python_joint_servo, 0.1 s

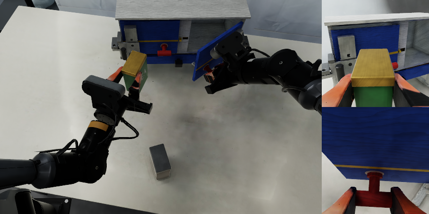R joints 10 103 -71 41 35 -63, 418 -94 167, 43 51 -74, 75 -66 -1, 40. L joints -58 84 -25 -54 -63 29, 335 117 228, 98 -20 -5, -20 -98 -3, 40. Camera 6 -3 704, 47 6 -88, 14 -99 1
right.servo_j([0.167, 1.804, -1.244, 0.724, 0.616, -1.104])
right.gripper.move(0.040)
left.servo_j([-1.016, 1.467, -0.429, -0.949, -1.096, 0.507])
left.gripper.move(0.040)

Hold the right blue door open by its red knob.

right.servo_j([0.008, 1.791, -1.219, 0.829, 0.829, -1.462])
right.gripper.move(0.035)
left.gripper.move(0.024)
